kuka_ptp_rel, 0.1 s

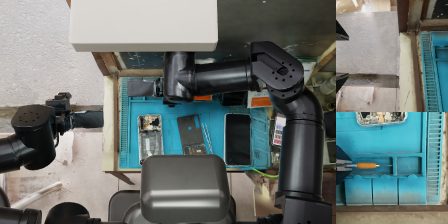R joints -87 -10 108 -95 -76 67 -1, 394 14 22, 13 6 -99, 99 -2 13, 4. L joints -137 79 -162 -151 24 63 -19, 340 312 109, 42 0 -91, -91 0 -42, 49. Camera 57 22 1302, 22 0 -98, 0 -100 0

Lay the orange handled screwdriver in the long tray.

R: PTP_REL {A1 0.05, A2 -0.02, A3 -0.05, A4 0.06, A5 0.12, A6 0.00, A7 0.08}
R: GRIP(0.0)
L: GRIP(50.6)
